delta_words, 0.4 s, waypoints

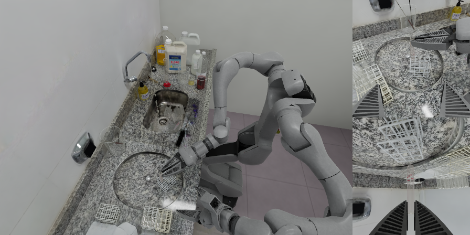R -61 835 374, -84 29 -45, 47 -1 -88, 13. L 51 834 252, -58 64 51, 66 0 75, 118. Camera 1153, 0 75 66, 100 0 0

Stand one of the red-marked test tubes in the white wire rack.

R left 3 down 4 tipaway 0 close 5 L right 0 open 2
